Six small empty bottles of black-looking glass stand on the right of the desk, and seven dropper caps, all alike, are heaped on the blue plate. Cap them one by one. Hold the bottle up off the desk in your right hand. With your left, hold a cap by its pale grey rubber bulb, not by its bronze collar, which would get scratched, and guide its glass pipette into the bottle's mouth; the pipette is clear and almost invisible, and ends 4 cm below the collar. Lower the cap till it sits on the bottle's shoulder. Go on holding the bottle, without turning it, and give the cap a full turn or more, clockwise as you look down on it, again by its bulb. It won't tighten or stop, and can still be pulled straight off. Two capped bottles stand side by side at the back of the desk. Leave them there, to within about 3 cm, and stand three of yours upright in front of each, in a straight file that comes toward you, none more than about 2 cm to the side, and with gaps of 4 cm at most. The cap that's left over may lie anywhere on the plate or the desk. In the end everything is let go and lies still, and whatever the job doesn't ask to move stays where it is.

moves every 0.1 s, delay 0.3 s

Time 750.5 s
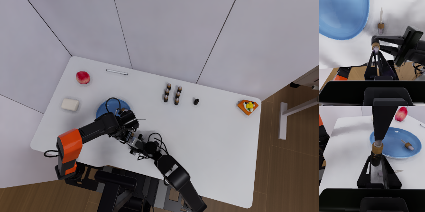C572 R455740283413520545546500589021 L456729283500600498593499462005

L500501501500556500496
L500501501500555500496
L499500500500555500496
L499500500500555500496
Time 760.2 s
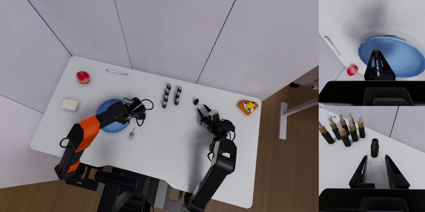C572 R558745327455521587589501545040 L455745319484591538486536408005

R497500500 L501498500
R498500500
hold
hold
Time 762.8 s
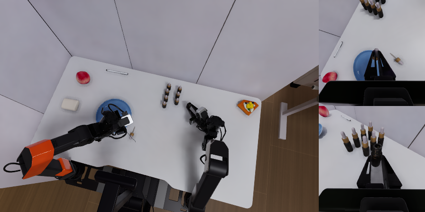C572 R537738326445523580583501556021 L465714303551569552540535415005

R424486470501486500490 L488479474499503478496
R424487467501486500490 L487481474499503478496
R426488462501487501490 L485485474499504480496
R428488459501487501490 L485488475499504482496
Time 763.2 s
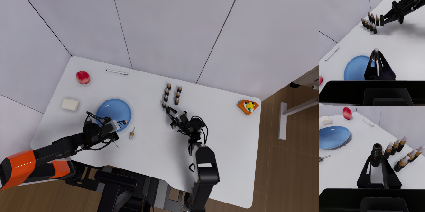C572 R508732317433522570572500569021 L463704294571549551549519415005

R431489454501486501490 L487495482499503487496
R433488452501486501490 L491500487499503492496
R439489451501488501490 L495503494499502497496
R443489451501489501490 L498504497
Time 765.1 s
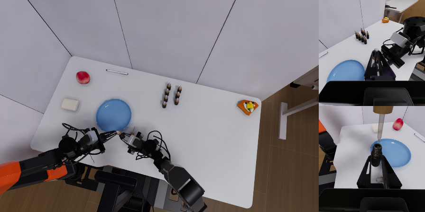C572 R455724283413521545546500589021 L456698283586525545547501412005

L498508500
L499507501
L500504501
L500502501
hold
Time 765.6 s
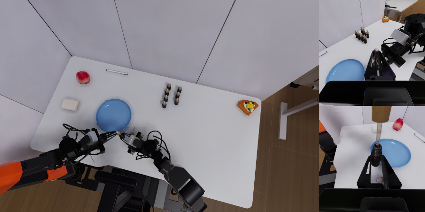C572 R455724283413521545546500589021 L456700282586525545547500412005

hold
L500505501499499499496
L500509501498499499496
L500519501
L501524501
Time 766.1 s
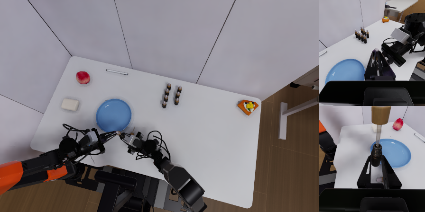C572 R455724283413521545546500589021 L456700282586524545547500412005

L500526500
L500524500
L500518500
L500516500
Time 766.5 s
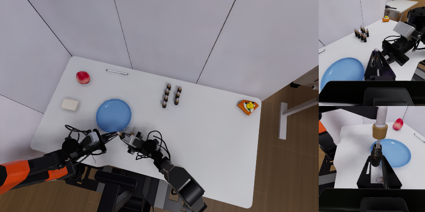C572 R455724283413521545546500589021 L456706283586523546547499412005

L500510500
L500507500
L500503500499500500531
L500502501499500500531
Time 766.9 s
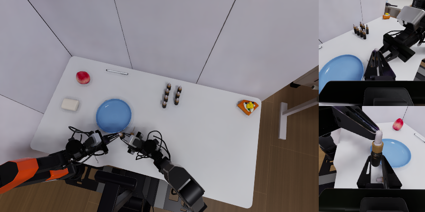C572 R455724283413521545546500589021 L456712283586524546547499412005

R500502500 L497503499487497500521
R500505500 L493504497474493500500
R500509500 L493498497464487499500
R500513500 L495495498457482498500
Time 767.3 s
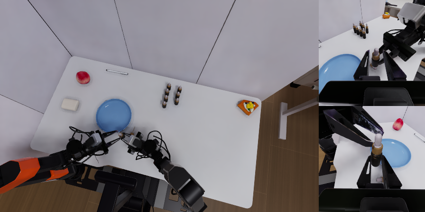C572 R455724283413521545546500589021 L455714282585526545548495412032

R501515500 L498496498456478499500
R501516500 L499496500457476501500
R501516500 L503499501458473502500
R501516500 L504500502460470503500
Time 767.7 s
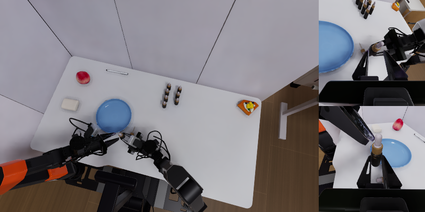C572 R454726283413520545546499589021 L452716281576550541564450442034

R501515500 L506503503463467506500
R501515500 L507505504465465507500
R501515500 L508507505468462509500
R501516500 L508509505470461510500
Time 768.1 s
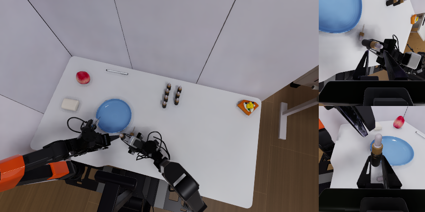C572 R454730283413520545546499589021 L452717280559575530576436512034

R501516500 L509511504474459512500
R501516500 L509514505476458513500
R501515500 L508517505480457515500
R502515500 L507519504482455517500
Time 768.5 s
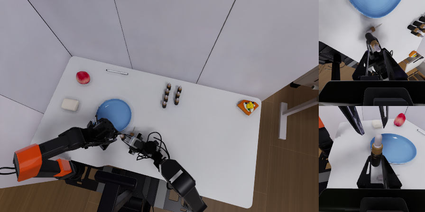C572 R454734283413520545546499589021 L453720281535592518554465577034

R502513500 L506517503488467514500
R502511500 L505515503493479510500
R502507501 L502507502497490505500
R502504501 L501502501
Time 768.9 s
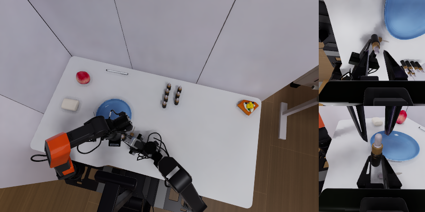C572 R454738283413520545546499589021 L455726282507600504498497600034

R502502501
R502502501
R502502501
R501502500
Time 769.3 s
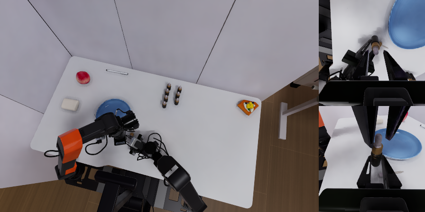C572 R454740283413520545546500589021 L456729283500600500485500599034

hold
hold
hold
hold
hold
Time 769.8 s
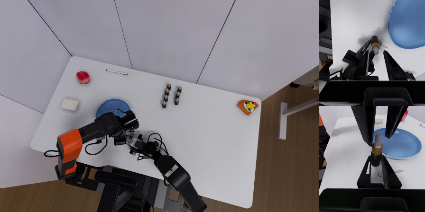C572 R455740283413521545546500589021 L456729283500600500485500599034

L500501500500500500466
L499501500500500500466
L499502500500500500481
hold
L500501500500525500500
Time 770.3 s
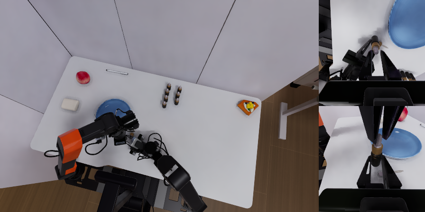C572 R455740283413521545546500589021 L456729283500600500485500599012

L500501500500550500500
L500501500500556500496
L499501500500555500496
L499501500500555500496
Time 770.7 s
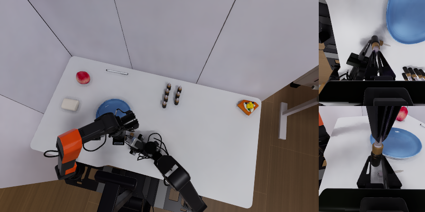C572 R455740283413521545546500589021 L456729283501600500501500600005

L499501500501556500496
L499501500501555500496
L499500500500556500496
L500500501500556500496
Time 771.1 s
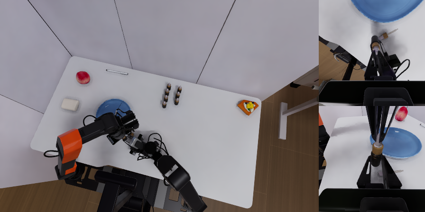C572 R455740283413521545546500589021 L456729282501600499583500555005

L500501501501555500496
L500501501501556500496
L499501501500556500496
L500500501500556500496
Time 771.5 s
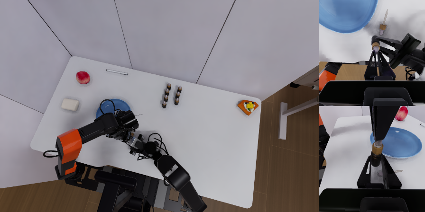C572 R455741283413521545546500589021 L456729282500600498599499483005

L500500501500556500496
L500501501500555500496
L500501501500555500496
L500501501500556500496
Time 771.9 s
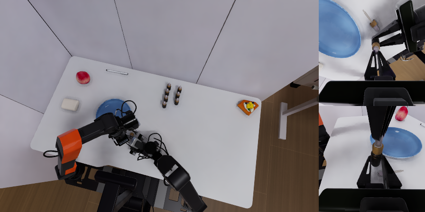C572 R455741283413521545546500589021 L456729282500600498551499414005

L500501501500556500496
L500501501500555500496
L500501501500555500496
L500501501500556500496
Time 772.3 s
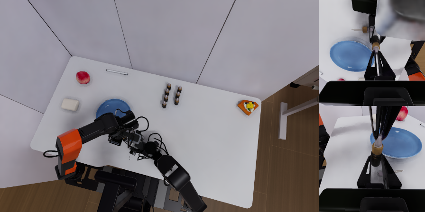C572 R455741283413521545546500589021 L456729283499600499458499409004

L500501500500556500496
L500501500500555500496
L500501500500555500496
L501501500500556500496
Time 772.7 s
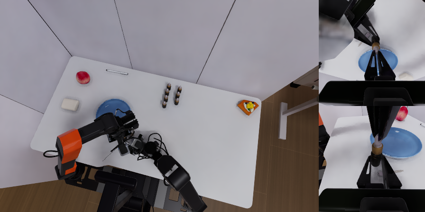C572 R455741283413521545546500589021 L456729283499600500407499463004

L501501500500556500496
L500500500500531500518
L500500500500506500518
L500500500500476500513
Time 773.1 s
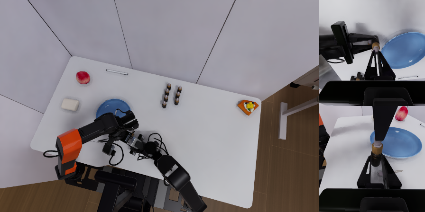C572 R455741283413521545546500589021 L456729283500600500411500546004

L500500500500452500500
L500500500500445500500
L499501500500445500500
L499501500500446500500
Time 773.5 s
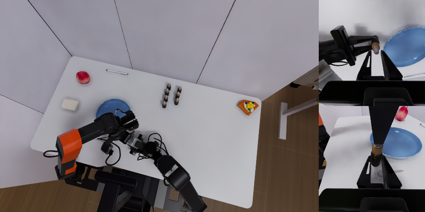C572 R455741283413521545546500589021 L456729283500600500417500556021

L500500500500446500500
L500500500500469501478
L500501500500494501478
L500501500500500500491
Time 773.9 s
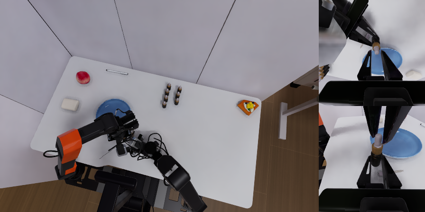C572 R455741283413521545546500589021 L456729283500600500406500465022

hold
hold
hold
hold
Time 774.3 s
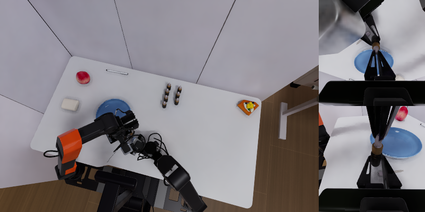C572 R455741283413521545546500589021 L456729283499600499413499450005

L500501500500524500496
L500501500500549500496
L500501500500555500496
L500501500500555500496
L500501500500554500496
L500500500500554500496
L500500500500530500523
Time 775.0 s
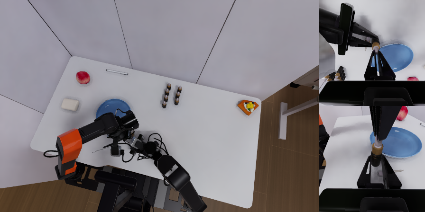C572 R455741283413521545546500589021 L456730283500600500401500517005

L500499500501506500523
R500502501 L499494500501500500515
R500505500 L500489500
R512505509500503500490 L498490501500500500525
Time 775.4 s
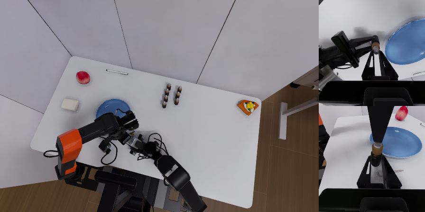C572 R455741283413521545546500589021 L456730283500600500427500568011

R525505518500505499490 L496494501500500500525
R545504531500510499490 L489495501500498500513
R558502538499513499490 L483492502500496500500
R567501541499515499490 L474489502500492500500
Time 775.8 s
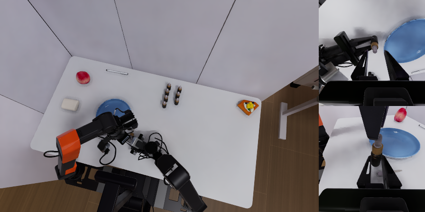C572 R457741284413520546547499588021 L455727283500600500427500568043

R571500540500515500490 L468490503500489500500
R573502538500516500490 L464492502500487500500
R574503536500516500490 L463494502500485500500
R574505535499515499490 L464496500500484500500
